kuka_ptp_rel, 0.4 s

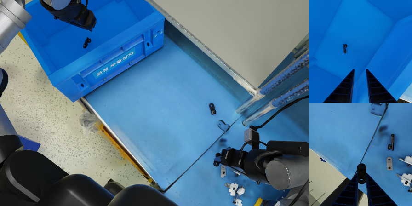R joints -35 -40 19 -104 -72 98 -60, 322 -127 123, -6 44 -90, 18 -88 -44, 18. L joints -41 81 -22 -77 81 83 73, 430 481 220, 25 1 -97, 21 -98 4, 27. Camera 166 25 1012, 21 15 -97, 56 -83 0

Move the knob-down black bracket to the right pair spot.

R: PTP_REL {A1 -3.21, A2 -0.62, A3 2.71, A4 1.71, A5 -2.98, A6 1.94, A7 17.48}
R: GRIP(0.0)
L: GRIP(27.8)
